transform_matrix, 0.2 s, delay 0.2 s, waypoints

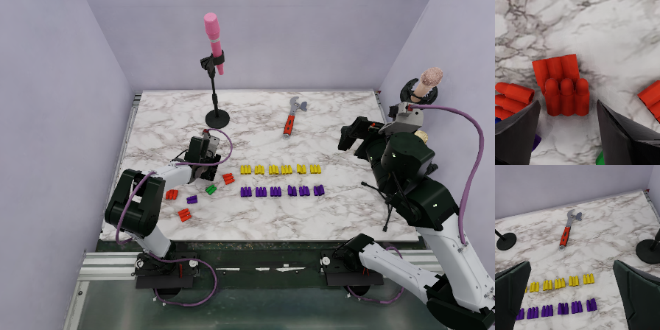R 242 -251 403, 99 -4 -15, -7 -98 -18, 87. L 346 201 23, 60 -12 -79, -33 -94 -10, 57. Camera -174 46 947, 51 -1 -86, -1 -100 0
right matrix: 0.142 -0.069 0.987 0.242 -0.189 -0.981 -0.042 -0.251 0.972 -0.180 -0.152 0.403; gripper: 0.087
left matrix: 0.732 -0.330 0.596 0.346 -0.323 -0.938 -0.123 0.201 0.600 -0.102 -0.793 0.023; gripper: 0.057

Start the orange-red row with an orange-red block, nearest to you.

right matrix: 0.141 -0.070 0.988 0.242 -0.189 -0.981 -0.042 -0.251 0.972 -0.181 -0.151 0.403
left matrix: 0.730 -0.325 0.600 0.346 -0.317 -0.940 -0.124 0.201 0.605 -0.099 -0.790 0.038; gripper: 0.025
